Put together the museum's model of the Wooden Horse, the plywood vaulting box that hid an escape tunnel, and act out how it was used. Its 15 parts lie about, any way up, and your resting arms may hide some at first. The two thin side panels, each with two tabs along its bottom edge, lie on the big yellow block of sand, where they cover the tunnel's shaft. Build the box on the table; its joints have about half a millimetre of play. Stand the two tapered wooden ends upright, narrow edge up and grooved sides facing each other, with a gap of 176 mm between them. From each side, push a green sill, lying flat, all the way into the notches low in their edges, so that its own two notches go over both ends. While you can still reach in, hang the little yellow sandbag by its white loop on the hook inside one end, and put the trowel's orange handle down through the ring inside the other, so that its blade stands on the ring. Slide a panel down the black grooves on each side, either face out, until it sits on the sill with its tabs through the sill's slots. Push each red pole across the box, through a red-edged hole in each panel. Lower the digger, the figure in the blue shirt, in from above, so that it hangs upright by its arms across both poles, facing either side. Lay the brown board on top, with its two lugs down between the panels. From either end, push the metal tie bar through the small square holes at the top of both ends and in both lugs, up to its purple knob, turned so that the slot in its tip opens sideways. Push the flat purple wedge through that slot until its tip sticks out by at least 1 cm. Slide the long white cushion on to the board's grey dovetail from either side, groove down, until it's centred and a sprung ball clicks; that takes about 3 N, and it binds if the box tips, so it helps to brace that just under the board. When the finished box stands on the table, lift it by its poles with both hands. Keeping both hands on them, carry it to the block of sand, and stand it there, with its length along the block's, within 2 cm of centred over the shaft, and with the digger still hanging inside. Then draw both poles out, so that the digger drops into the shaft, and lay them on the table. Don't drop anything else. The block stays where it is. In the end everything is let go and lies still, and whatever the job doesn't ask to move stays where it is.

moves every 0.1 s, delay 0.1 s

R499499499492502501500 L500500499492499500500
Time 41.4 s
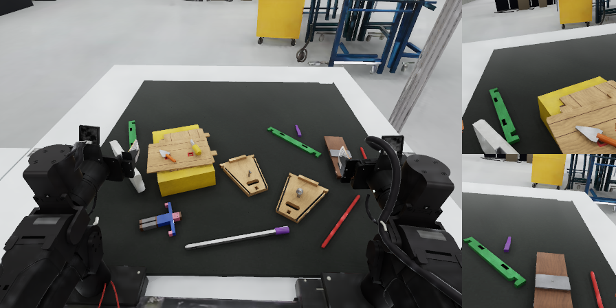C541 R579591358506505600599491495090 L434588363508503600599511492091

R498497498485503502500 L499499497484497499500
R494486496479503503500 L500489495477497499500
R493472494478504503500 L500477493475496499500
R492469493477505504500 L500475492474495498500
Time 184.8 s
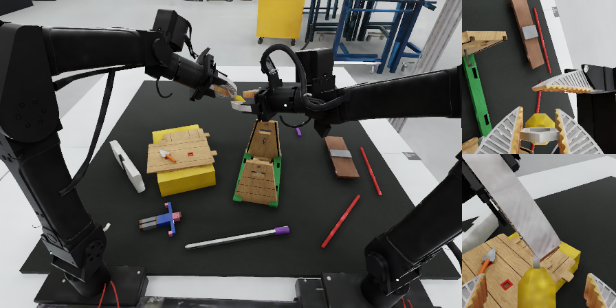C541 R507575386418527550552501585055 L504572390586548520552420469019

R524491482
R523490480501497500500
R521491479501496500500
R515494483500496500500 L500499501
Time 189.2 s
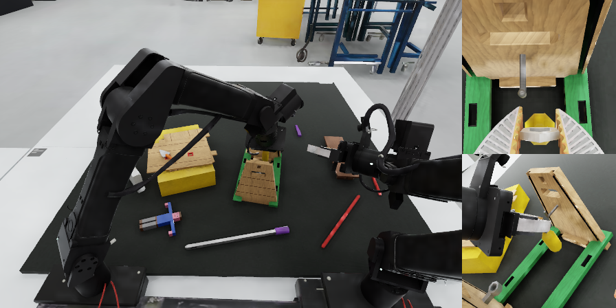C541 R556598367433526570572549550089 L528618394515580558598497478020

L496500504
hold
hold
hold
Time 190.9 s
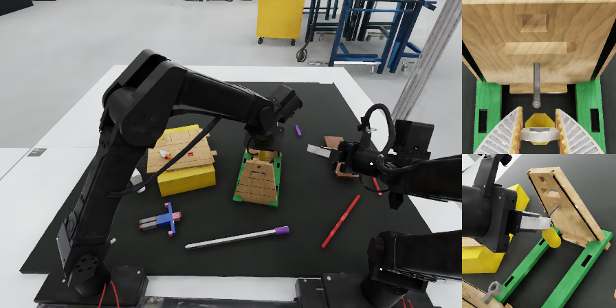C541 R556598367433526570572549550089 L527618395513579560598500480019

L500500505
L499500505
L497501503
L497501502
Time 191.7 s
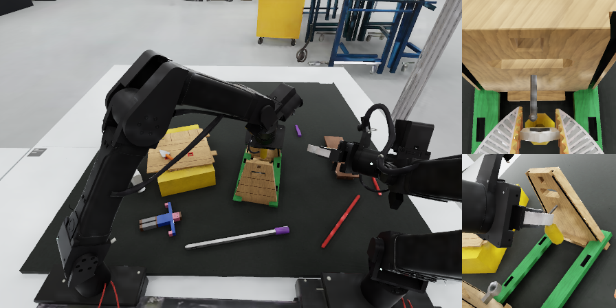C541 R556598367434527570572549550089 L527618397513578561598500480019

hold
hold
L501501498
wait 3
L501500500
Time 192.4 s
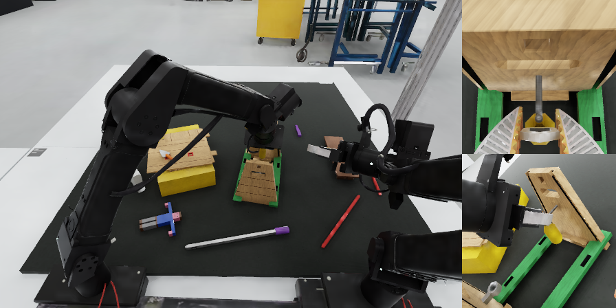C541 R556598367434527570572549550089 L527618397512579560598500480019

L501500501
L501500503
L501500505501500501490
L501500506
L500500506
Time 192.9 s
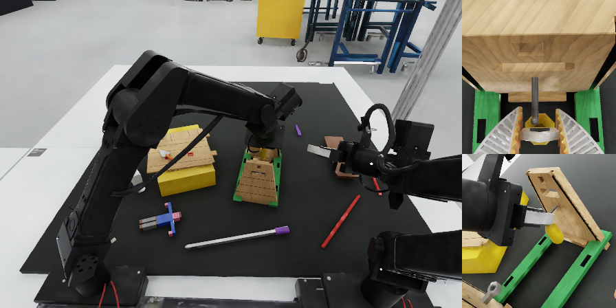C541 R556598367434527570572549550089 L528618398513579560598500479019

L499500506
L499499505
L499499504
L499499503
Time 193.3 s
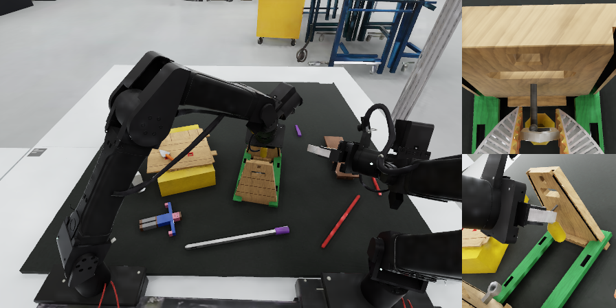C541 R556598367434527570572549550089 L528618399513579560598500479019

L498500503
L498500502
L499500502
L499500502
hold
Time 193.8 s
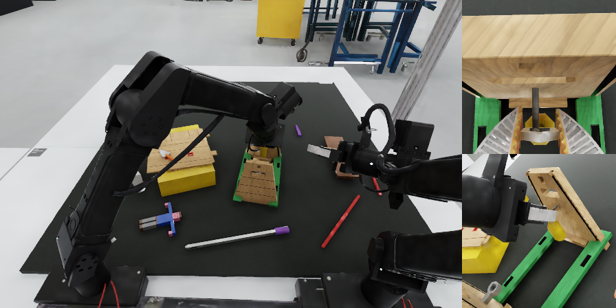C541 R556598367434527570572549550089 L528618399512579560598500479019

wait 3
L500499503
L500499505501499499490
L501501506
L501503505
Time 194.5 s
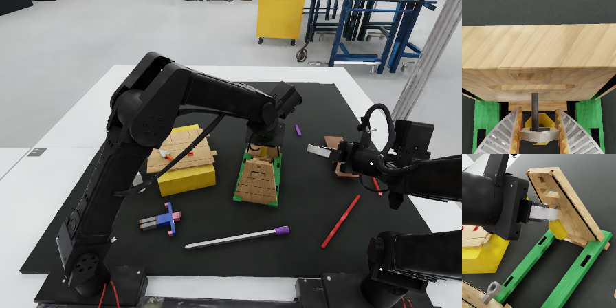C541 R556598367434527570572549550089 L528618400512579560598500480019

L502505504
L502506502
L502504502
L502503502
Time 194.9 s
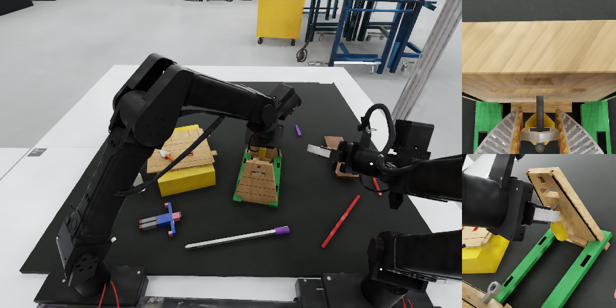C541 R556598367434527570572549550089 L527620400511579560598501480019

L502503502
L502503501
L501504501
L501504501
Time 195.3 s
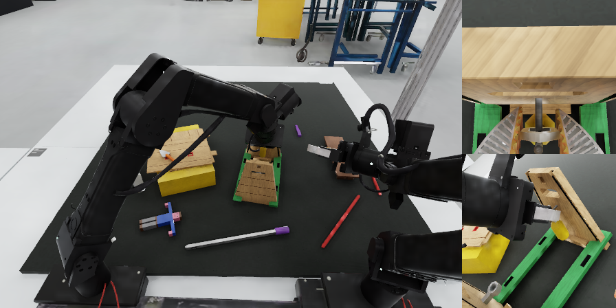C541 R556598367434527570572549550089 L528620401512579560598501480019

L501504501
L500505500
L499506499
L498505498
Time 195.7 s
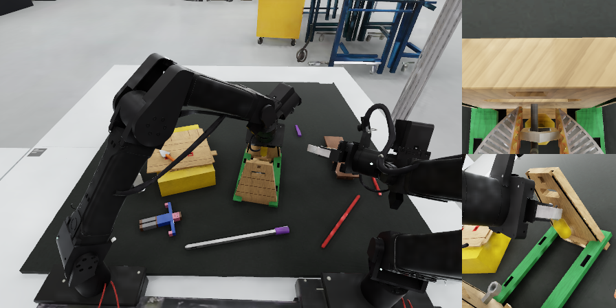C541 R556598367434527570572549550089 L528620401513578561598499480019

L499503499
hold
hold
hold
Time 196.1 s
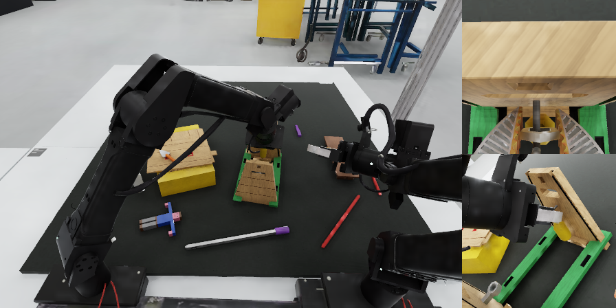C541 R556598367434527570572549550089 L528621401513578561598500480019

L499500500500500501519
L499500500500500501519
L499500500500500501517
hold
hold
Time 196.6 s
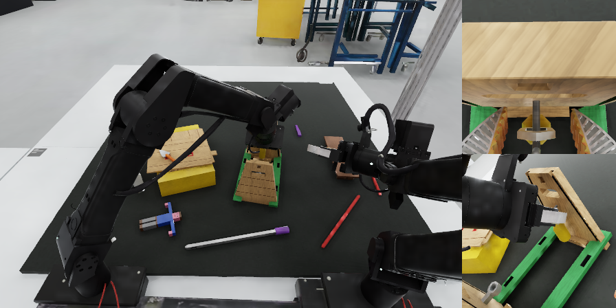C541 R556598367434527570572549550089 L528621401513578561598500480037

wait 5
L498493493
L497488487
L496480481
L494471478
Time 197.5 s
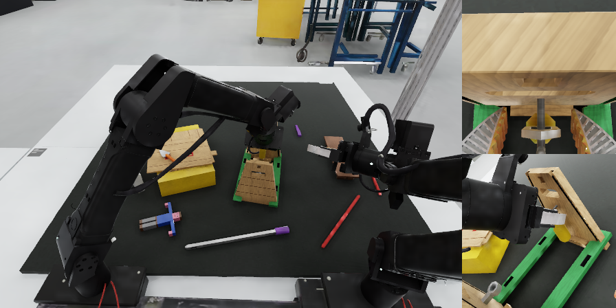C541 R556598367434527570572549550089 L527622401511579561598502480038

L497463479500500498500
L499457482501499496500
L490454485500494495495
L480454487498489495495
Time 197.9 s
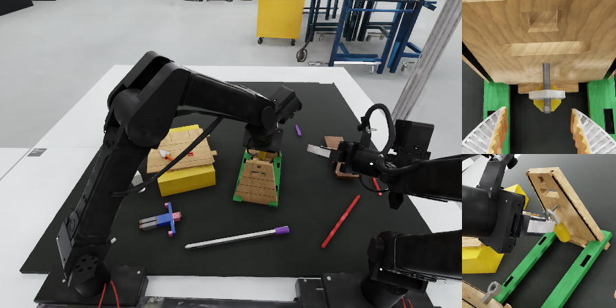C541 R556598367434527570572549550089 L525619396508581559598505479037

L469449486496484494500
L461443486495479493500
L456446486495476491500
L452452489495473490500
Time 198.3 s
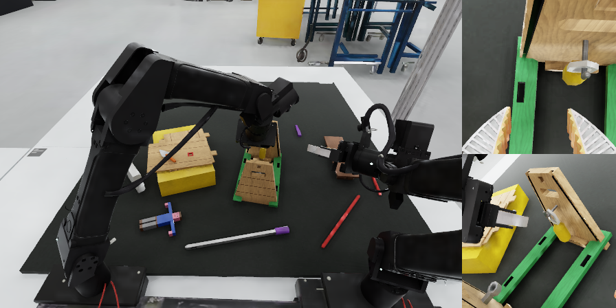C541 R556598367434527570572549550089 L517613392501584554599504491033

L462463490496478491500
L461474487495479492500
L459481483493478493500
L463484483494481493500
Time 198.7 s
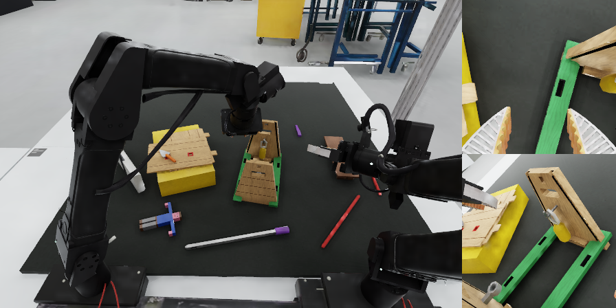C541 R556598367434527570572549550089 L506606391494586551599500512033

L460484482493480493500
L458485480492479492500
L465486480493482492500
L462486479493480492500
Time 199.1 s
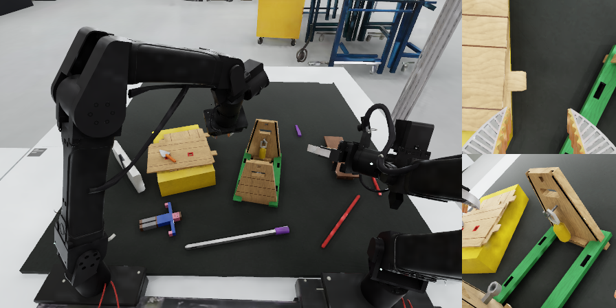C541 R556598367434527570572549550089 L494605389487589544595499530033

L461486478492479492500
L466487479492482493500
L462487478492480493500
L460489476491479493500
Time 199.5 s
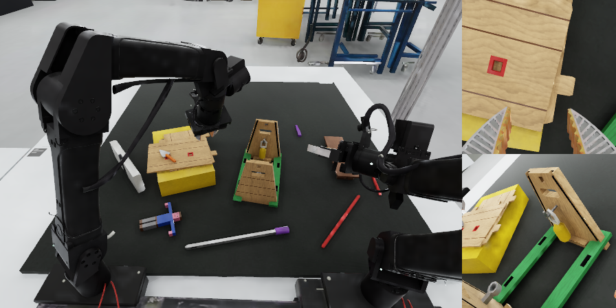C541 R556598367434527570572549550089 L482604387482592536588499547033

L465489476492482493500
L463489478493481493500
L465490478493481493500
L472491479494484493500
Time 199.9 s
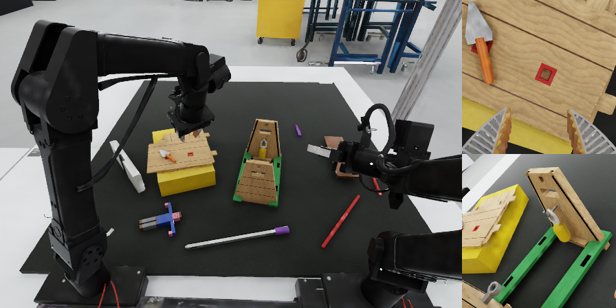C541 R556598367434527570572549550089 L471604385479594527579500562033

L477496484496487494500
L484500486497490494500
L489500488498492494500
L494500492500494494500
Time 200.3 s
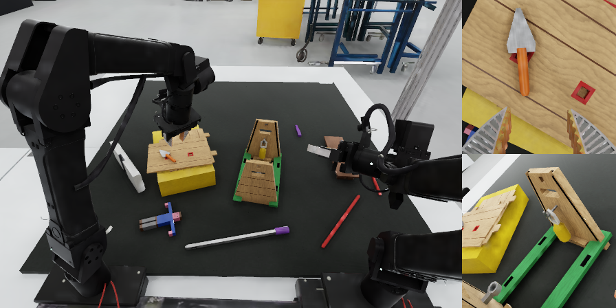C541 R556598367434527570572549550089 L463607383478596519571502570033

L499499495502496494500
L501500496502497494500
L501499497502498494500
L501499497502498494500
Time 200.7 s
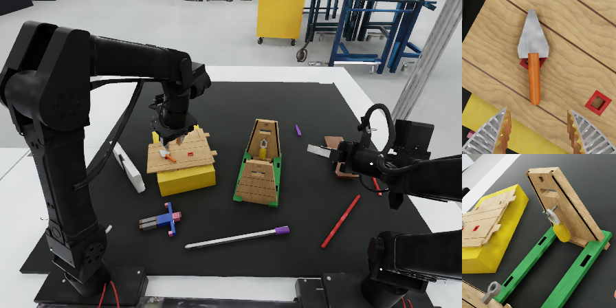C541 R556598367434527570572549550089 L461610383478596518569503572033

L501499496502498495500
L501500494501498496500
L501498494501498496500
L501496494501499496500
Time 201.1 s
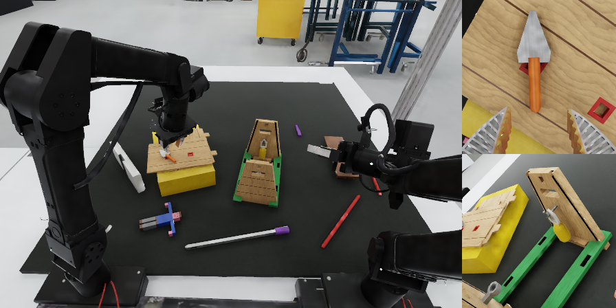C541 R556598367434527570572549550089 L460612383478596518569502573033

L501495494501499496500
L502494495501498496500
L502493495501499496500
L502492495501499496500
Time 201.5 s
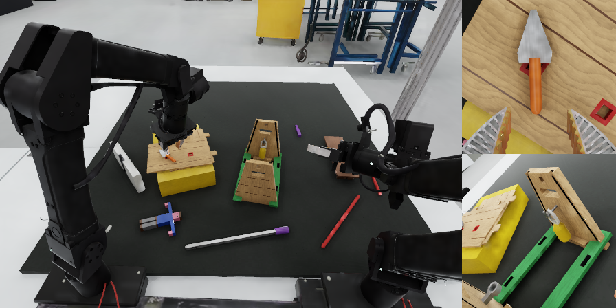C541 R556598367434527570572549550089 L460613383478596518569502573033

L502492495501499496500
L501492495501498496500
L501492496501499497500
L501495497
L500499498
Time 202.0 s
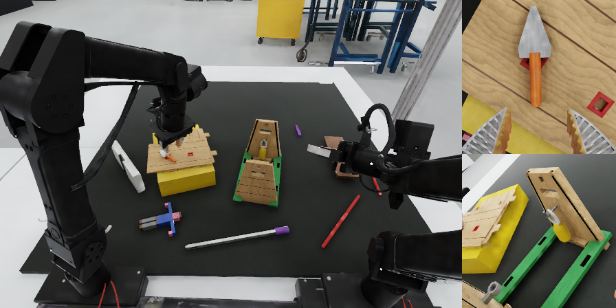C541 R556598367434527570572549550089 L460611382481596519569499573033

L499502498
L499502498
L499501498
L499501498
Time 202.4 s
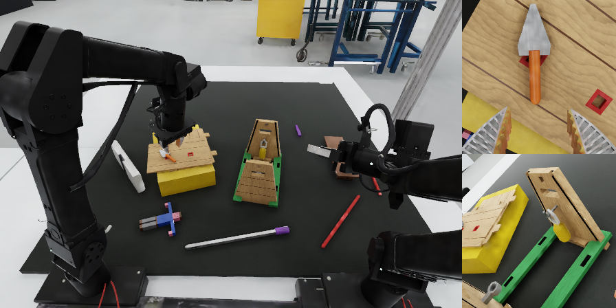C541 R556598367434527570572549550089 L461611382482596519568498573033

hold
hold
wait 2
L499506501
L499512504500500499500
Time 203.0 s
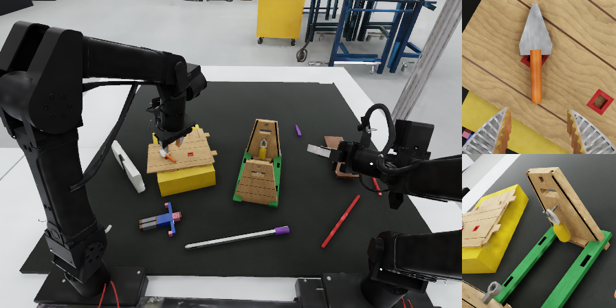C541 R556598367434527570572549549089 L460611382481596519568499573033

L498518506
L499521509
L501520512
L503519512
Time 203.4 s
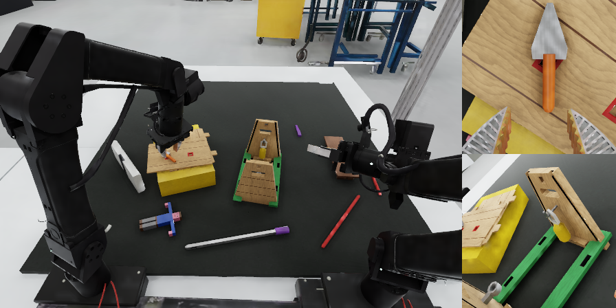C541 R556598367434527570572549549089 L458614381481597517567500574033

L503519511
L502519510
L502519509500502500500
L502517509
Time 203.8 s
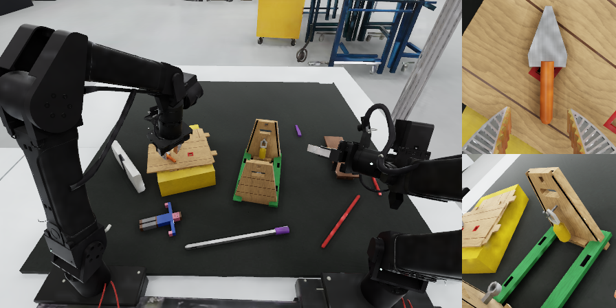C541 R556598367434527570572549549089 L458617381482597518566498575033

L502516508
L501517506499502500500
L501515506
L501513506498503501500
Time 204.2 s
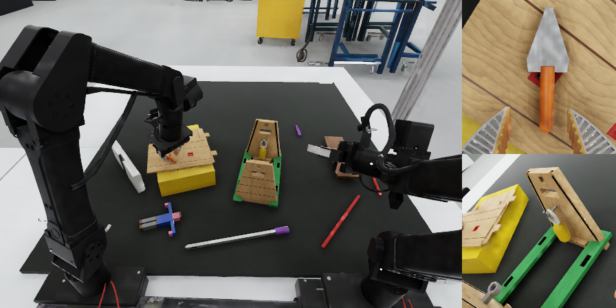C541 R556598367434527570572549549089 L458619382482597518566498575033

L502511506499503500500
L502510506
L503510506
L503509506
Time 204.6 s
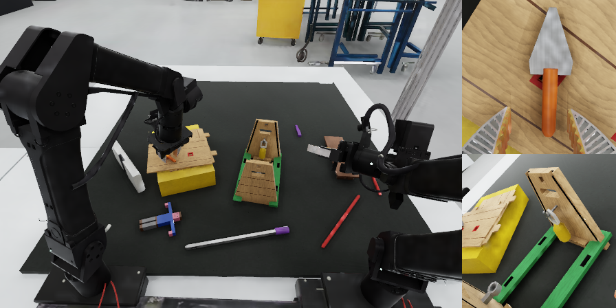C541 R556598367434527570572549549089 L457620382481597517566499575033

L502508505
L502505504
L501502503
hold
